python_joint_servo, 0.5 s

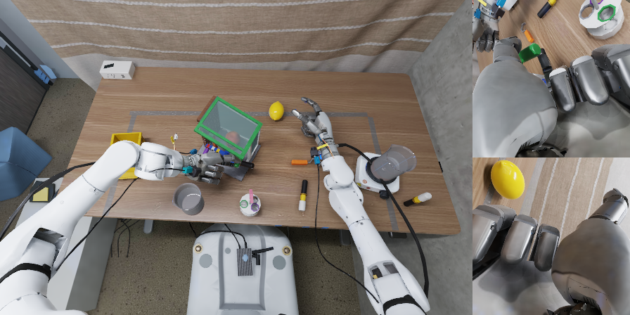R joints -47 -29 -21 -73 36 15 -1, 673 -196 154, 49 87 4, -79 43 43, 96, tips -68 -109 236, -69 -225 235, -26 -143 137, -5 -145 133, 14 -152 126. L joints 24 54 42 -114 -116 60 41, 449 16 163, -13 -98 -14, 7 13 -99, 33, tips -61 148 217, -60 191 218, -29 154 120, -8 155 117, 11 162 110. Camera 146 2 863, 42 2 -91, 2 -100 -2
right.servo_j([-0.823, -0.510, -0.375, -1.278, 0.626, 0.253, -0.015])
right.gripper.move(0.096)
right.move_thumb(-0.068, -0.109, 0.236)
right.move_index(-0.069, -0.225, 0.235)
right.move_middle(-0.026, -0.143, 0.137)
right.move_ring(-0.005, -0.145, 0.133)
right.move_little(0.014, -0.152, 0.126)
left.servo_j([0.414, 0.935, 0.728, -1.982, -2.026, 1.040, 0.721])
left.gripper.move(0.033)
left.move_thumb(-0.061, 0.148, 0.217)
left.move_index(-0.060, 0.191, 0.218)
left.move_middle(-0.029, 0.154, 0.120)
left.move_ring(-0.008, 0.155, 0.117)
left.move_little(0.011, 0.162, 0.110)

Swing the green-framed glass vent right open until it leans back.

left.servo_j([0.397, 0.916, 0.738, -1.959, -2.020, 1.046, 0.720])
left.gripper.move(0.004)
left.move_thumb(-0.056, 0.156, 0.215)
left.move_index(-0.057, 0.182, 0.216)
